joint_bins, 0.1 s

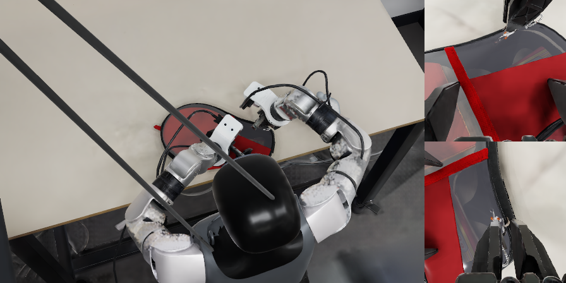R joints -49 -52 36 6 57 73 14, 331 -165 44, 34 25 -90, 55 -83 -2, 8. L joints -47 18 -52 4 -45 48 -2, 307 -97 38, 37 -68 -63, -88 -48 -1, 77. Camera -238 158 1187, 44 -15 -89, -33 -94 0

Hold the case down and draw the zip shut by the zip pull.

133 119 129 123 127 122 135 0 128 128 128 128 128 128 128 243
